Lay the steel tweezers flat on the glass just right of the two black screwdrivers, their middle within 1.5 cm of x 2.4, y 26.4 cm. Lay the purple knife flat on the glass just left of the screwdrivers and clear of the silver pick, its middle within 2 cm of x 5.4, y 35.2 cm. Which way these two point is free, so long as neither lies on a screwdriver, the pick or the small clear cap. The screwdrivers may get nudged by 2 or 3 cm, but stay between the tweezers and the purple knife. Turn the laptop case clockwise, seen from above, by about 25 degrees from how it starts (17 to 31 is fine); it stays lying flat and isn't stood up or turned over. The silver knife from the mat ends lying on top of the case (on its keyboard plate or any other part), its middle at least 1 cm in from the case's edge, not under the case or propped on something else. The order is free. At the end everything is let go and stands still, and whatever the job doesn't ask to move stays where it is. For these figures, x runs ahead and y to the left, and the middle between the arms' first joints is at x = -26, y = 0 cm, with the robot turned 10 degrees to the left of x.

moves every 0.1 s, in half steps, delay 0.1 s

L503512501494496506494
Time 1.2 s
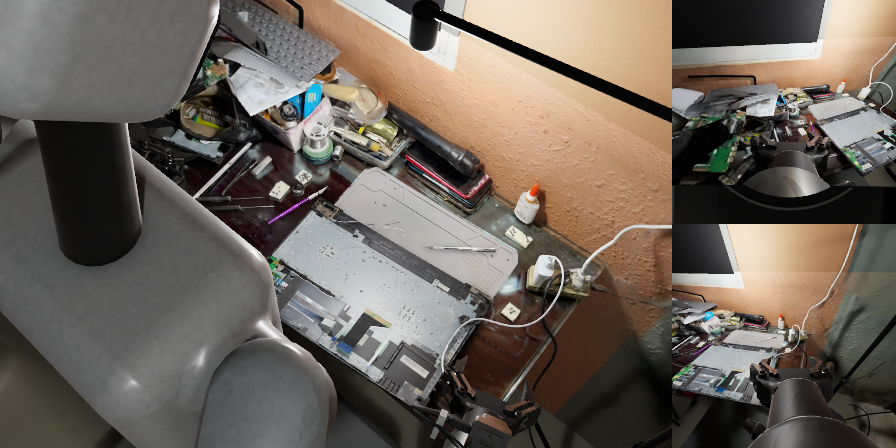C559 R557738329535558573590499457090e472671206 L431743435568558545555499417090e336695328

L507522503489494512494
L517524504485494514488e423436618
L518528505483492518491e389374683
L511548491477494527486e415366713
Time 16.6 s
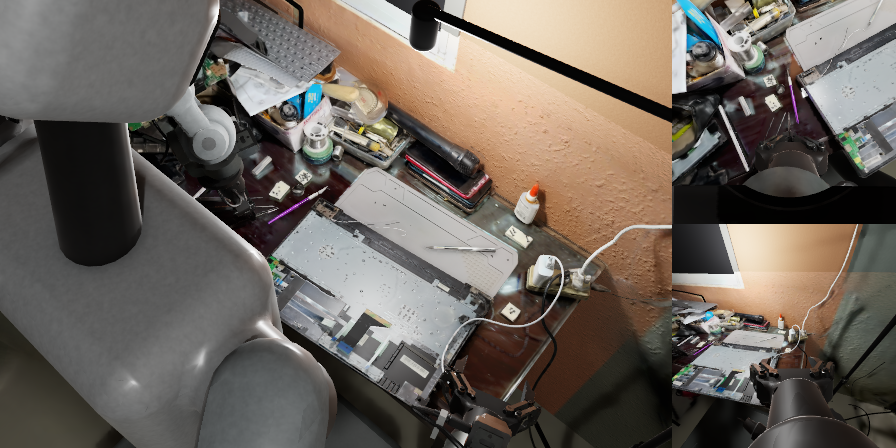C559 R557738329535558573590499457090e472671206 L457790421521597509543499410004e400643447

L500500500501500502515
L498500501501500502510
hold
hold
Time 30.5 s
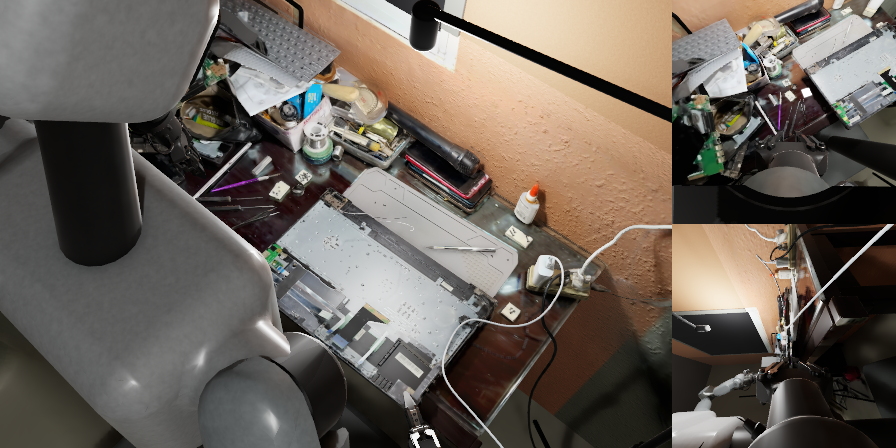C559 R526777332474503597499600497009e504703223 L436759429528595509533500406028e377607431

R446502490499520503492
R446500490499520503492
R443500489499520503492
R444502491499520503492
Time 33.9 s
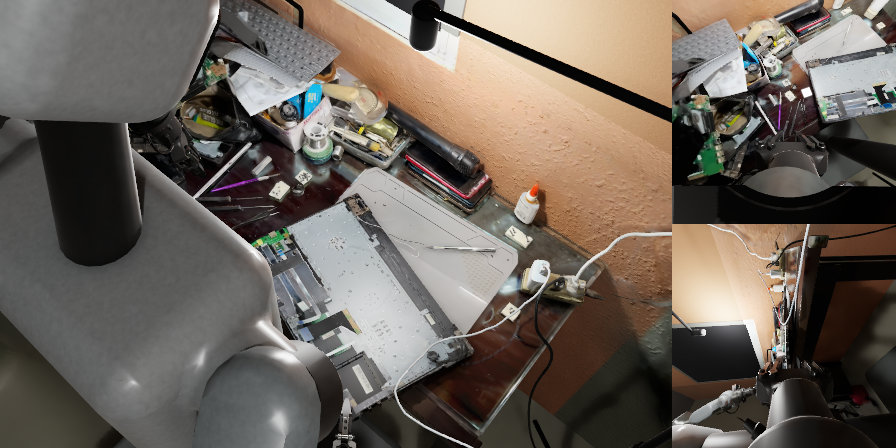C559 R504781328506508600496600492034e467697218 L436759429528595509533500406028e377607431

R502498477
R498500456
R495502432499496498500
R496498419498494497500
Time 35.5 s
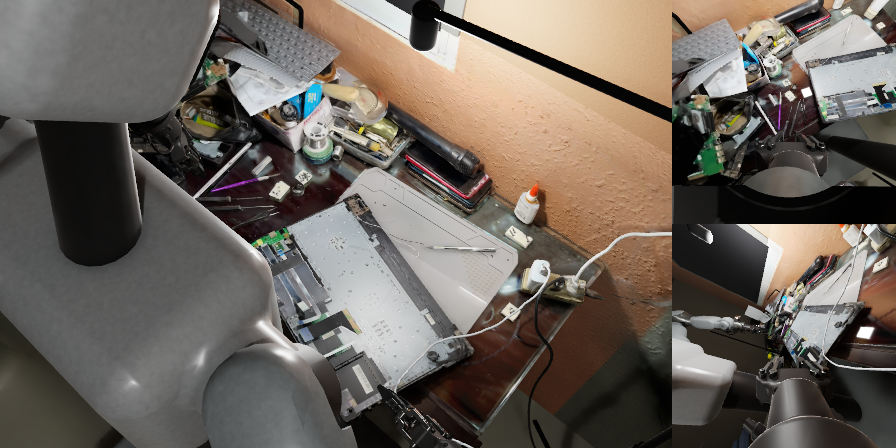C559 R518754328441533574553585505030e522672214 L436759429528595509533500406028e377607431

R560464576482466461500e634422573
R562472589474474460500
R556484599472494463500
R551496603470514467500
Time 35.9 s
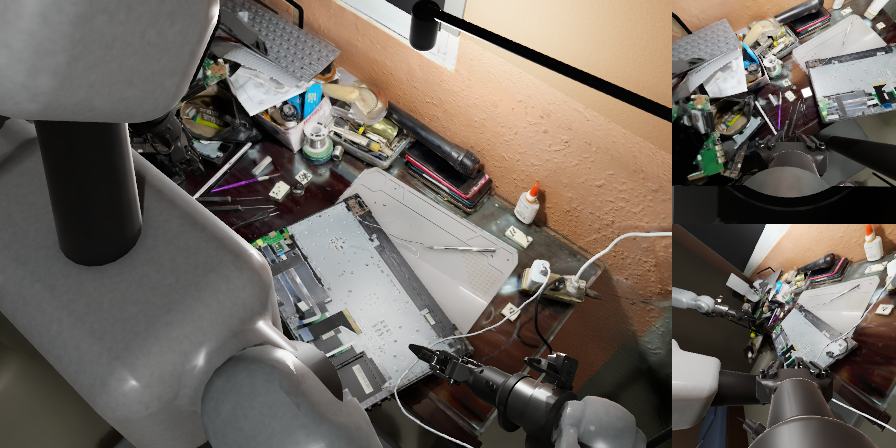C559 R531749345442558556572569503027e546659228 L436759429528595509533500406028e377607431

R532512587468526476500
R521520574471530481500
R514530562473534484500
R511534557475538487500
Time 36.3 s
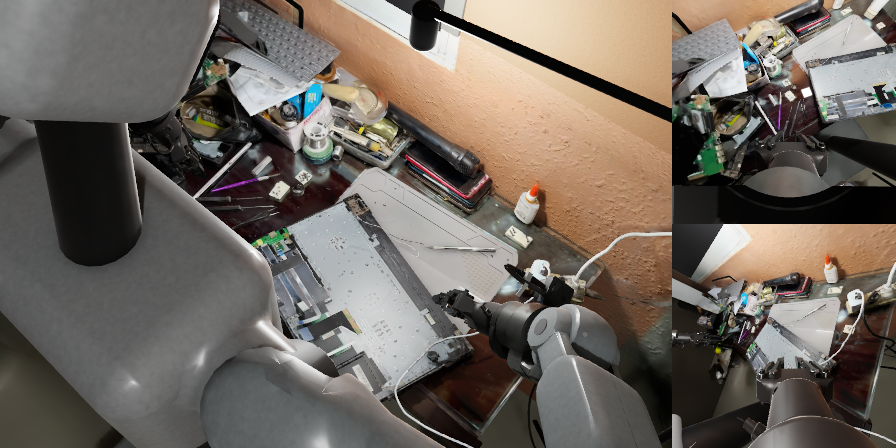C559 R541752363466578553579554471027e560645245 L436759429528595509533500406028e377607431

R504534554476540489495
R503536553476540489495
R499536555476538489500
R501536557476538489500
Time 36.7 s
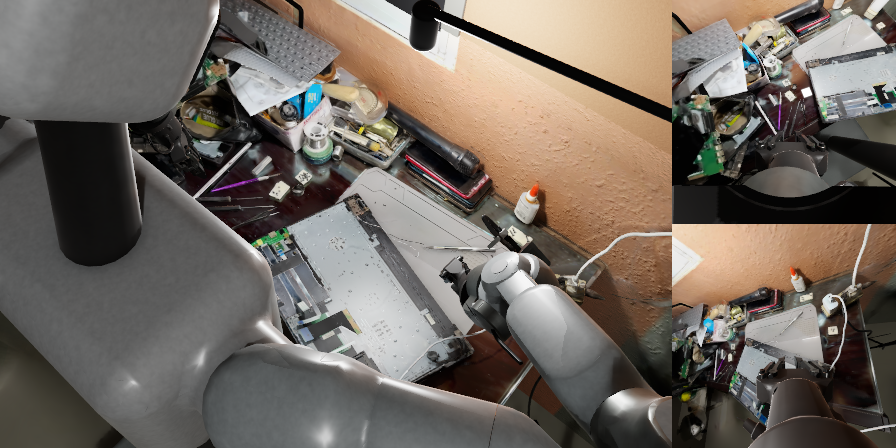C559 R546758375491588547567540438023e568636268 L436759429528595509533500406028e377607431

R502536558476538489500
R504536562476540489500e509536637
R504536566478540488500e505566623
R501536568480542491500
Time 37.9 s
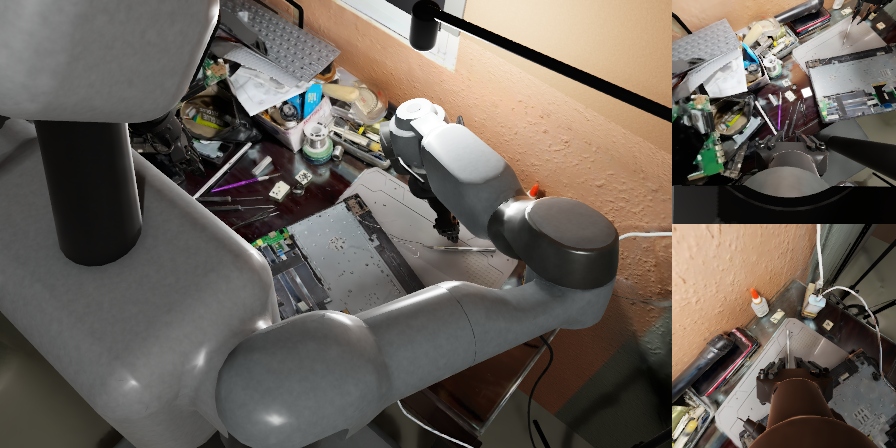C559 R554774405531595498498498400023e562665329 L436759429528595509533500406028e377607431

R498502501
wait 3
R512508500
R523516499500502500500
R533526496
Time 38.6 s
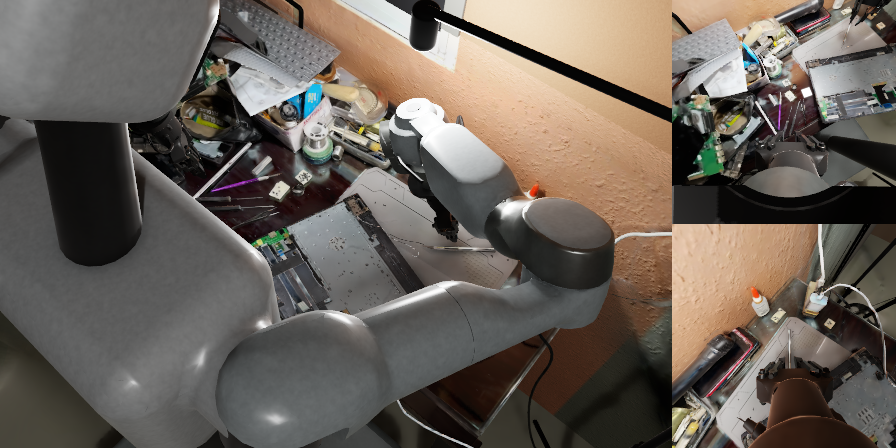C559 R555776406530595498498499400023e561668330 L436759429528595509533500406028e377607431

R532528494500504500500e497552481
R525524494e496556479
R506528491498504504500
R504524495
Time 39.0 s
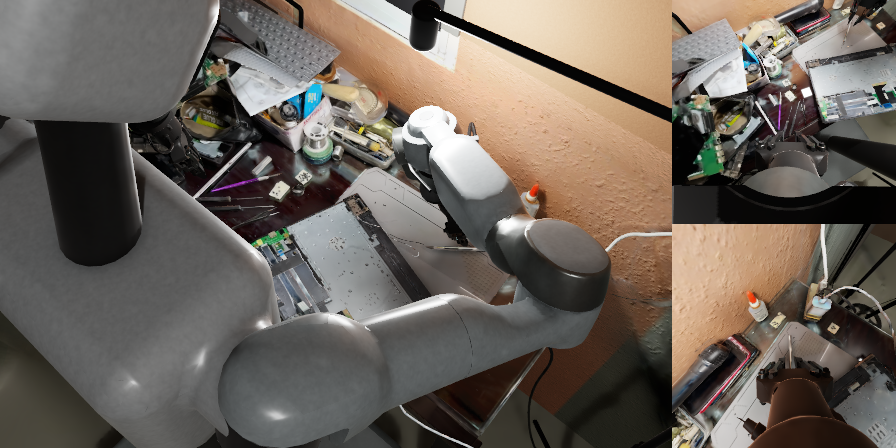C559 R560780406531595498496499400023e561674327 L436759429528595509533500406028e377607431

R503520498e492530495
R500516500e493532493
R495516496
R501514497
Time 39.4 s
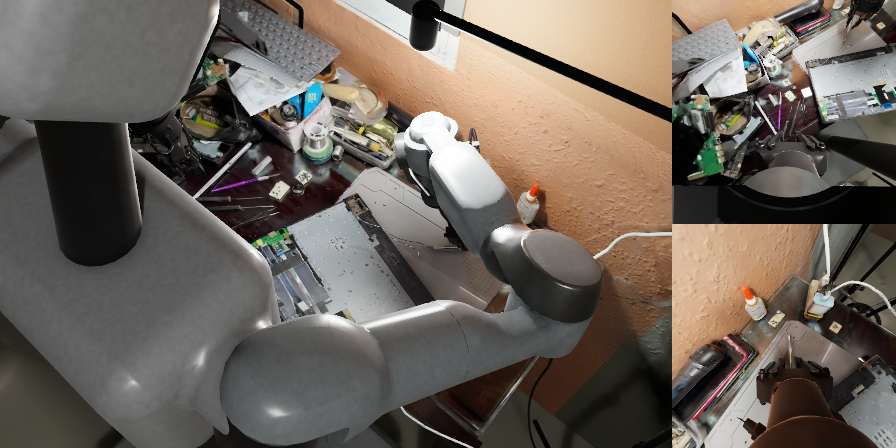C559 R561784405530595497496498400023e560679326 L436759429528595509533500406028e377607431

R502514499
R500510500
R499508498
R500508500e495516496
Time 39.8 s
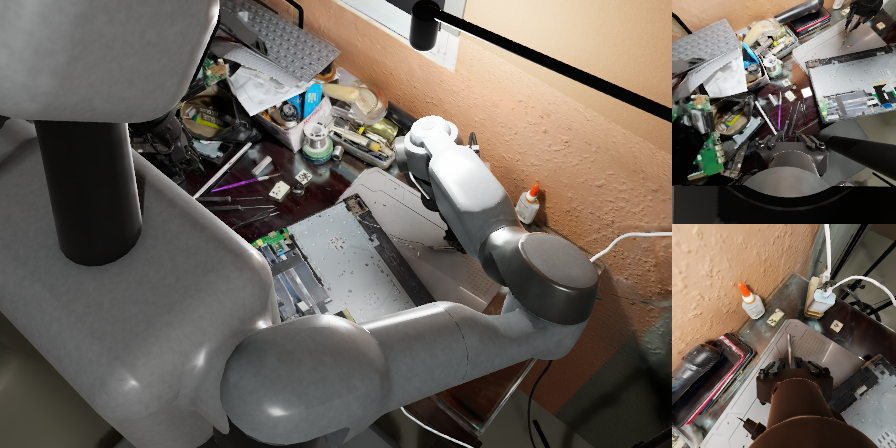C559 R561786405530595497495498400023e559681326 L436759429528595509533500406028e377607431

R502506499500500500483e495516496
R496504498500502500483
R499500498500500500490
hold
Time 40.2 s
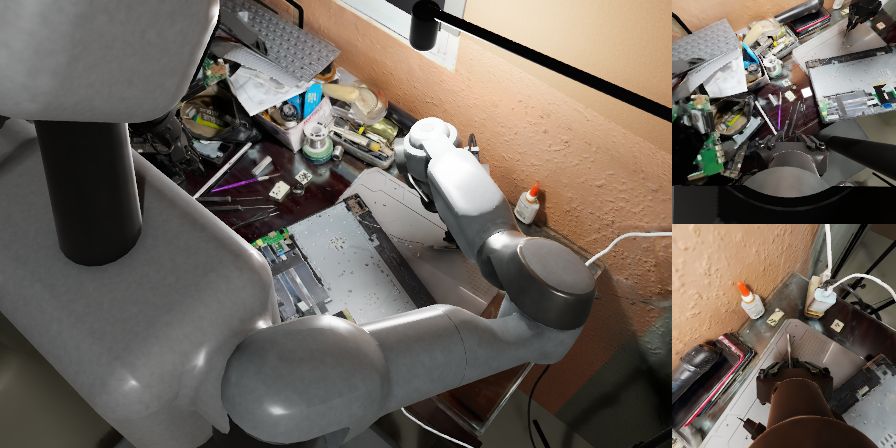C559 R561787405531595497495498400009e559682326 L436759429528595509533500406028e377607431

hold
hold
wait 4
R512500500
R522500498
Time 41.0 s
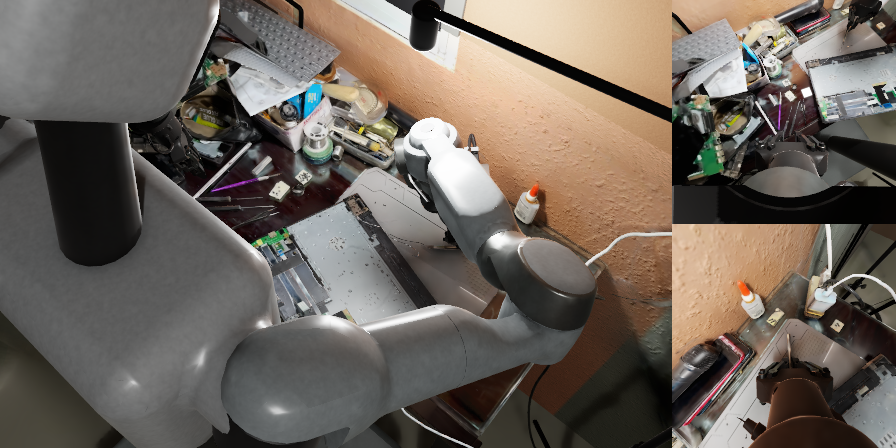C559 R561787405530595497496498400009e559682325 L436759429528595509533500406028e377607431

R524480497
R519460497
R510446505
R505446504
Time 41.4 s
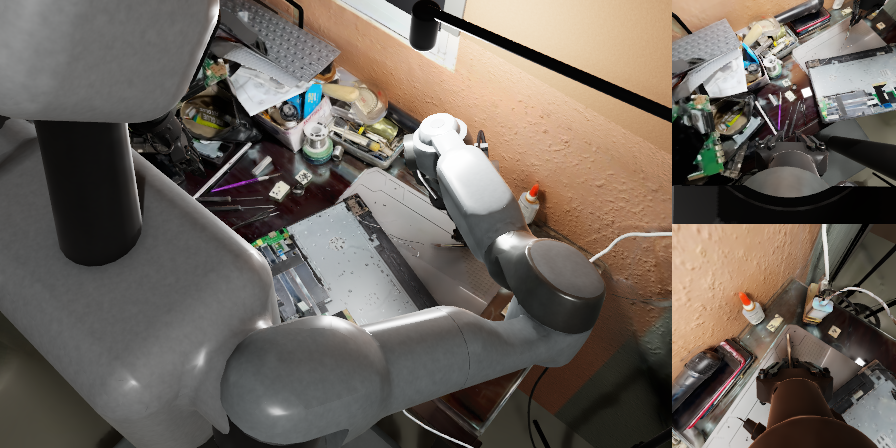C559 R564782405530595497495498400009e560680324 L436759429528595509533500406028e377607431

R502468503
R504488502
hold
hold
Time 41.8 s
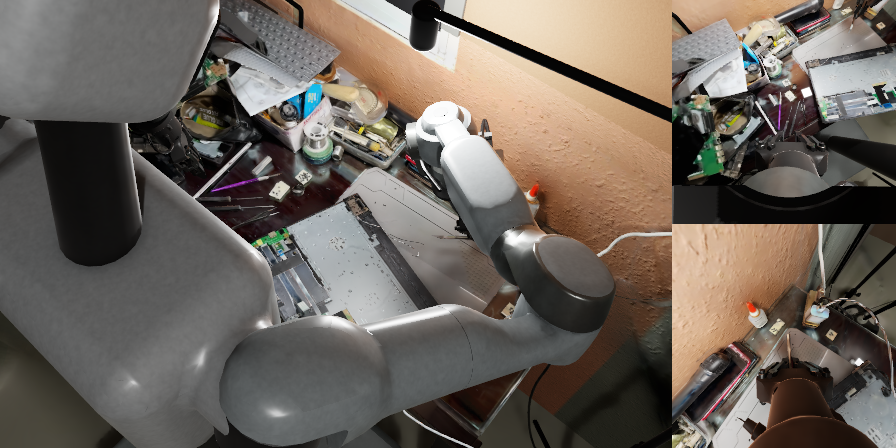C559 R565777405530595497496498400009e562677323 L436759429528595509533500406028e377607431

R494498494500492500500
R489498490500482500500
R479496482500464500500
R472496478500454500500
R468494473500450500500
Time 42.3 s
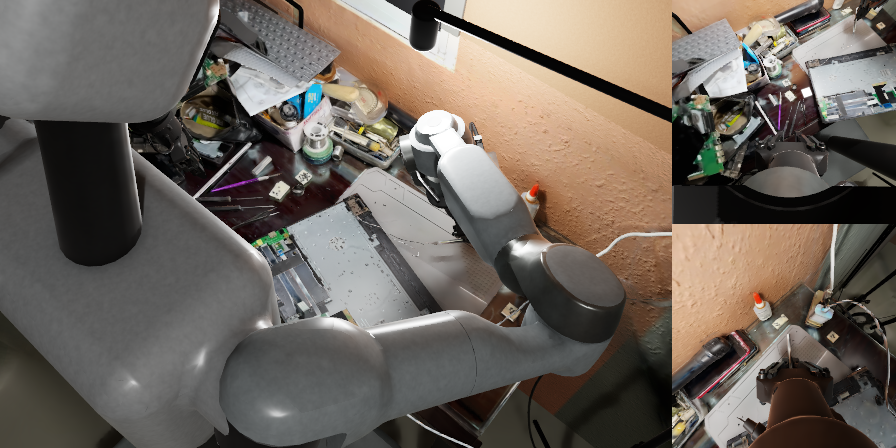C559 R560776404529596503515499401009e564676319 L436759429528595509533500406028e377607431

R470494472500450500500
R472496471501450502500
R472498471501450502500
R471498469500450500500
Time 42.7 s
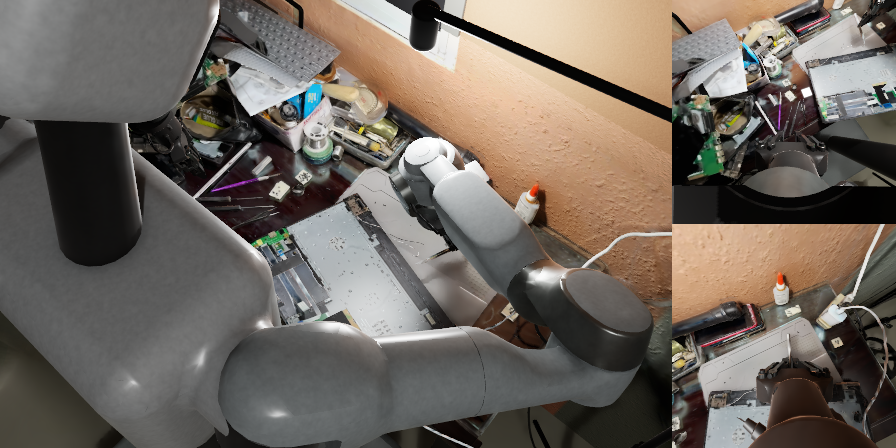C559 R553776399525596514550500414009e568672310 L436759429528595509533500406028e377607431

R469498470500450500500
R470500472500450500500
R472500471500452500500
R469500470500452500500
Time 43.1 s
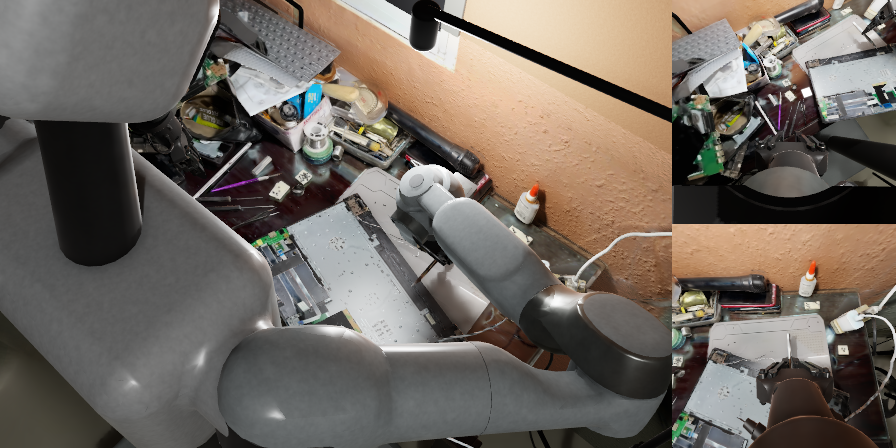C559 R545775394517596523579501438009e570668301 L436759429528595509533500406028e377607431

R470502472501450502500e509468470
R470502472499450503500e508462476
R476500470499452498500
R473500472500452500500
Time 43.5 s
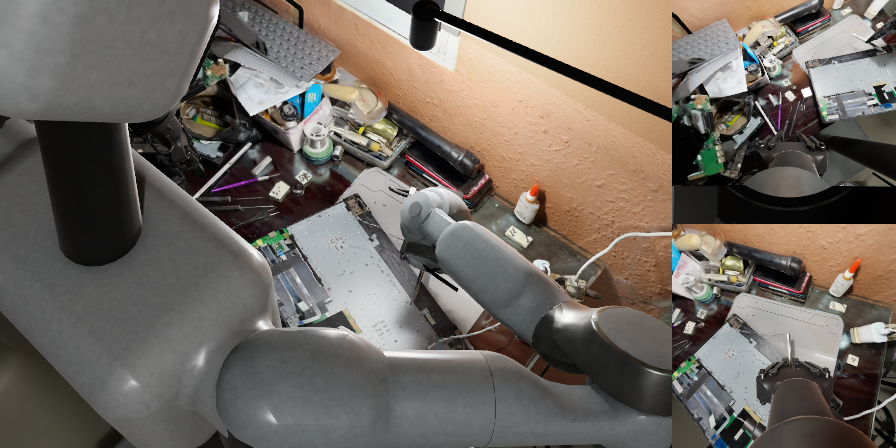C559 R538776389506596528596502472009e572663295 L436759429528595509533500406028e377607431

R467504471498450501500
R471504473500450500500e505450504
R468502473501450502500e502440515
R476500473501450497500
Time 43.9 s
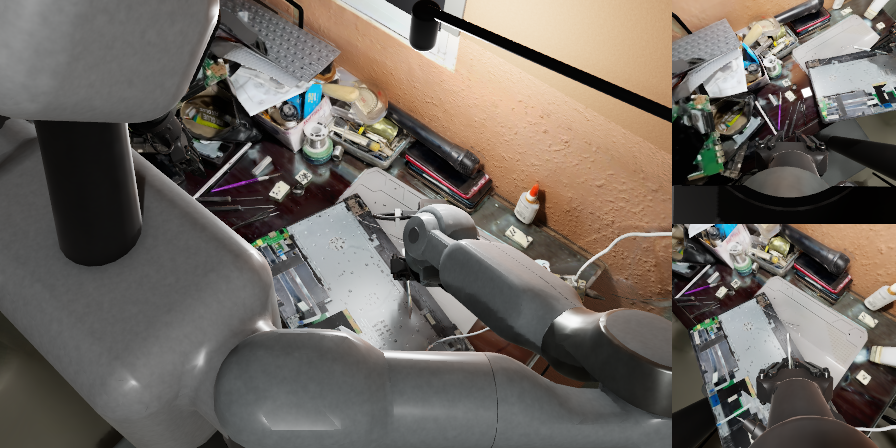C559 R529776384493596528600504509009e572657293 L436759429528595509533500406028e377607431

R474502474499450498500
R469504474498452501500e497450533
R474502478500456500500e495442544
R484502482501460497500
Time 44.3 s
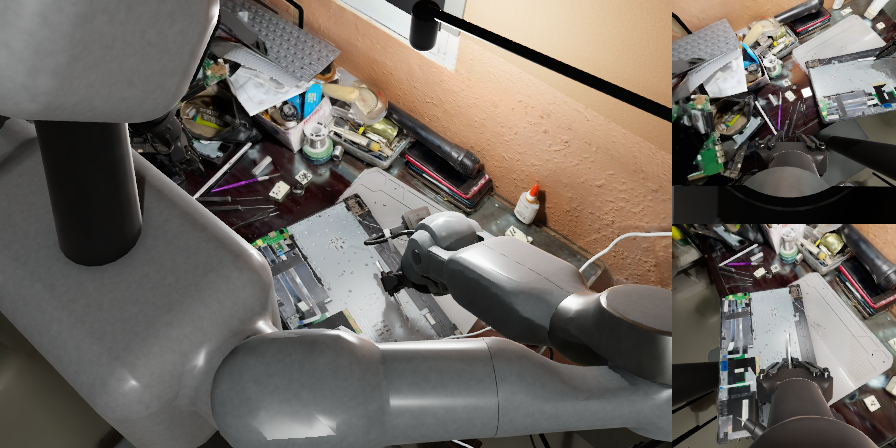C559 R522776379482595525590505543009e572648297 L436759429528595509533500406028e377607431

R483506485501464497500
R484510486500470500500e490464544
R487510487500474500500e489464550
R499518491500482496500
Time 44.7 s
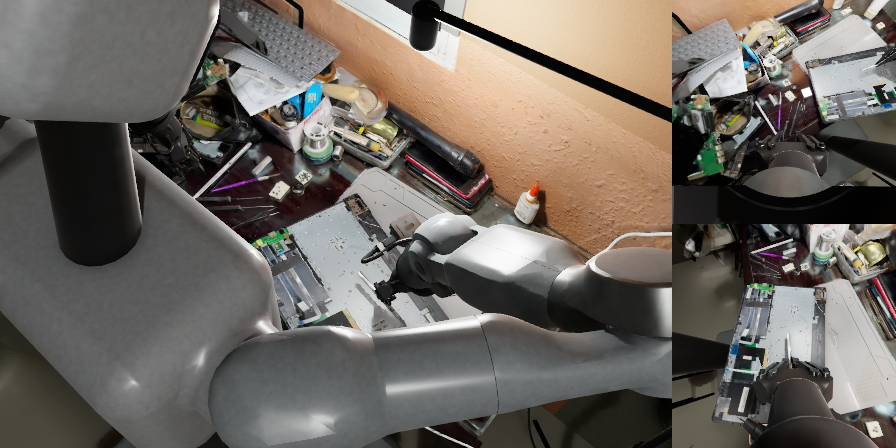C559 R517777376476595521577505563009e571642304 L436759429528595509533500406028e377607431

R500526496499490498500
R500524496
R502520496e495496525
R502510499e494492520
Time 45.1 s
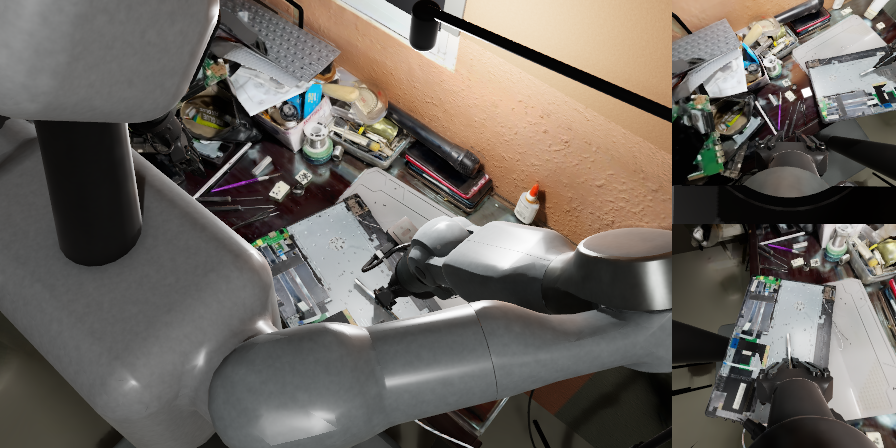C559 R516781375475595519573505568009e570641309 L436759429528595509533500406028e377607431

R504504500
R504502502
R504502500
hold
hold
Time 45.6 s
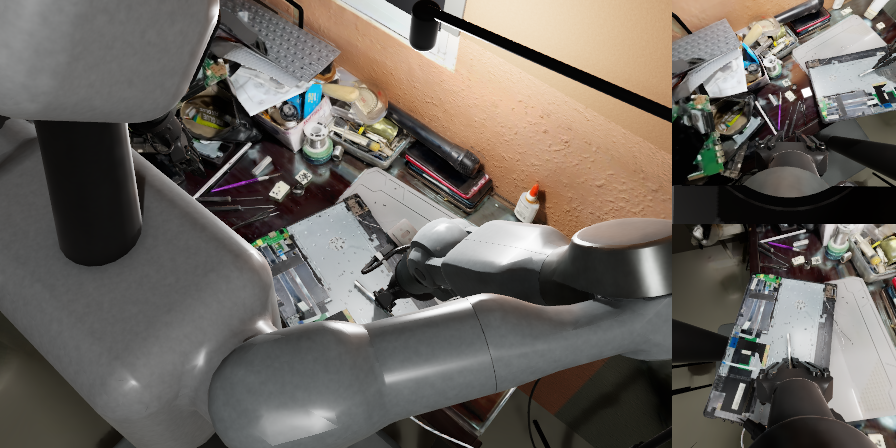C559 R517782374476595519573505568009e569640311 L436759429528595509533500406028e377607431

hold
R501500502499500498511
R500500500499500498511
R500500500500500500509
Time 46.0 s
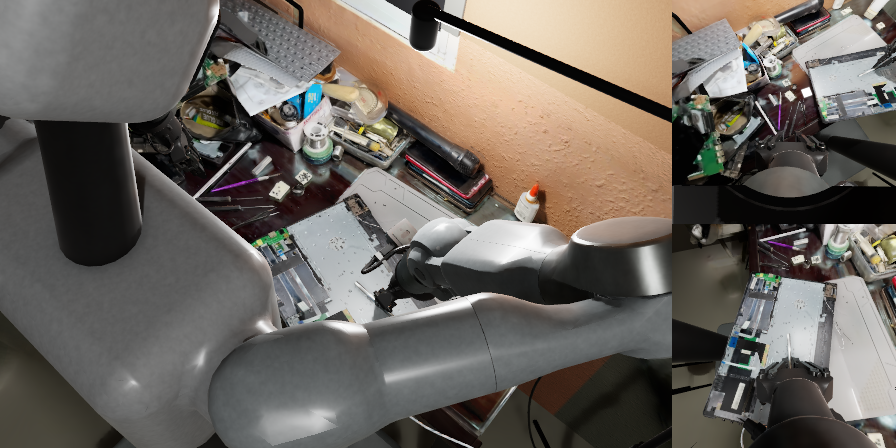C559 R517782374476595518573505568014e569640311 L436759429528595509533500406028e377607431

hold
hold
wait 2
R500484500
R500468500
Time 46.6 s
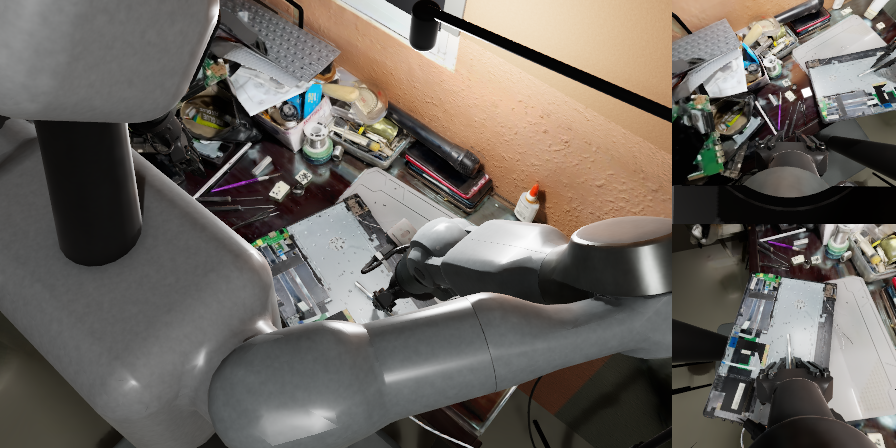C559 R517782374476595518573505568019e569639311 L436759429528595509533500406028e377607431

R507450496
R513438491
R540434474502500499507e494434447
R561434461502500499507e493430429
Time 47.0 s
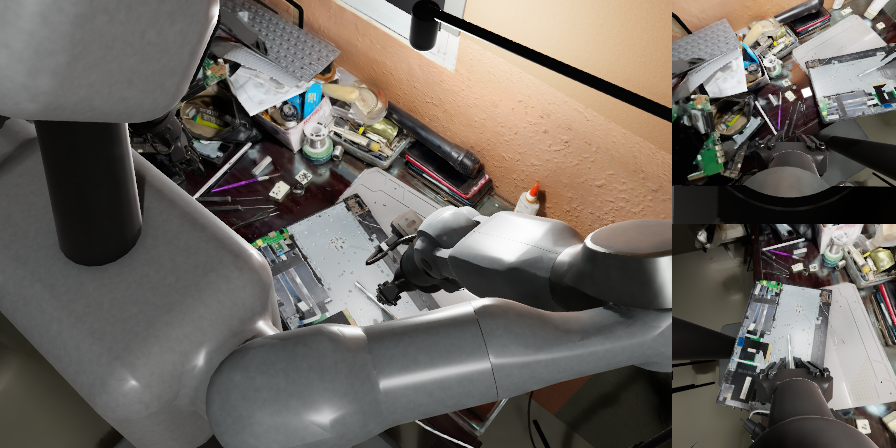C559 R519772373476595518572505569020e569632304 L436759429528595509533500406028e377607431

R565444461501502497508
R557452471
R536466479
R523478488
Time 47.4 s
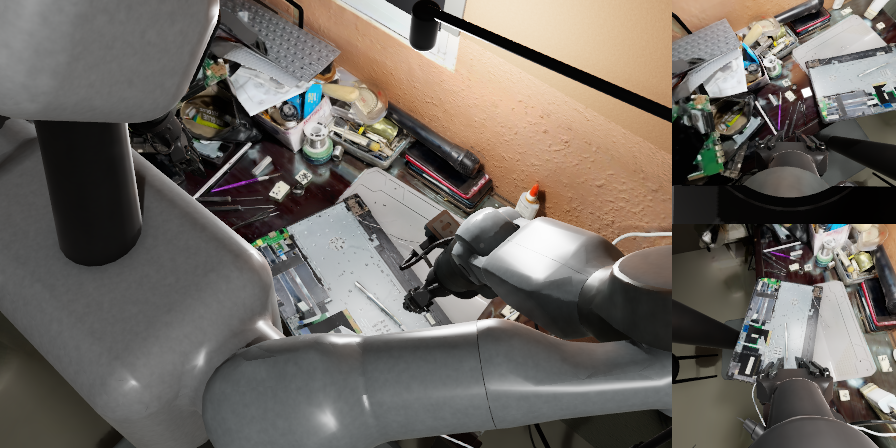C559 R530762365477595518573505569028e568622292 L436759429528595509533500406028e377607431

R507490493
R501498497
hold
hold
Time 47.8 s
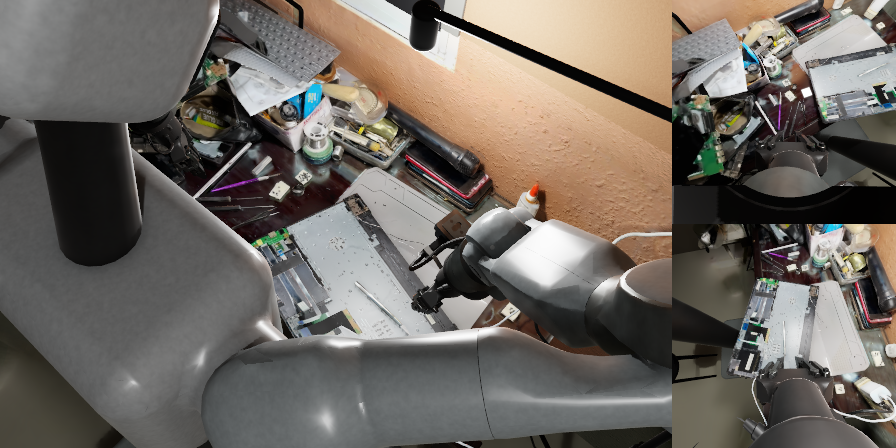C559 R532760364477595519573504568029e567621289 L436759429528595509533500406028e377607431

hold
hold
hold
hold
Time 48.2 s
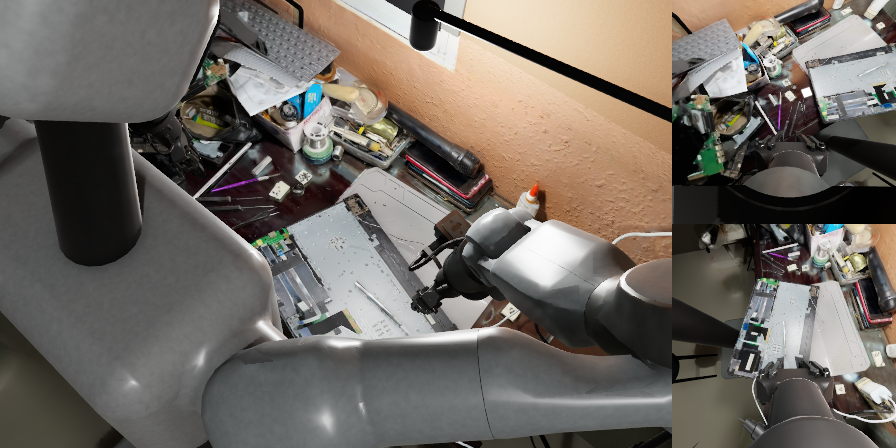C559 R532760364477595519573504568029e567621289 L436759429528595509533500406028e377607431

hold
hold
hold
hold
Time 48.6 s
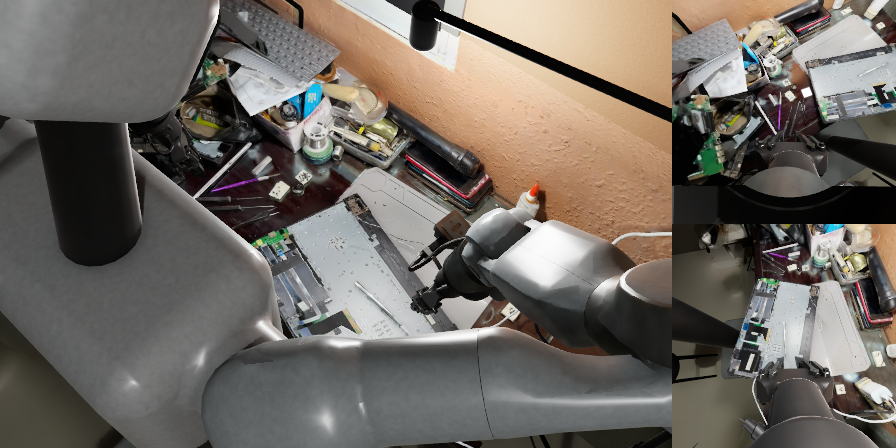C559 R532760364477595519573504568029e567621289 L436759429528595509533500406028e377607431

hold
hold
hold
hold
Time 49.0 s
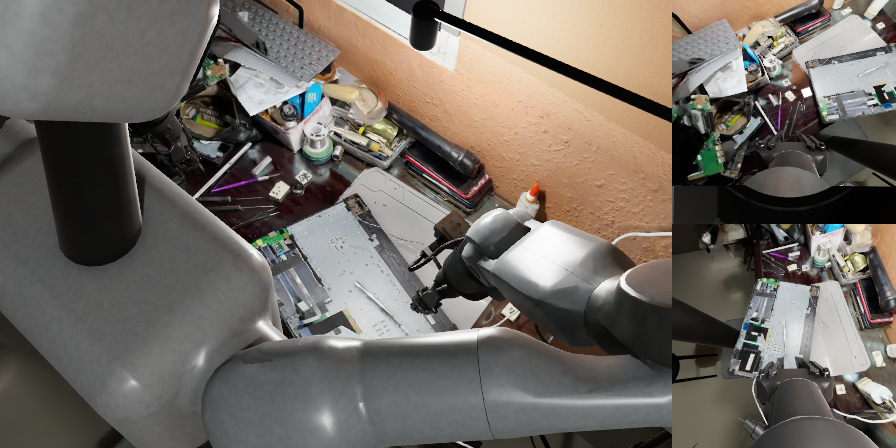C559 R532760364477595519573504568029e567621289 L436759429528595509533500406028e377607431

done
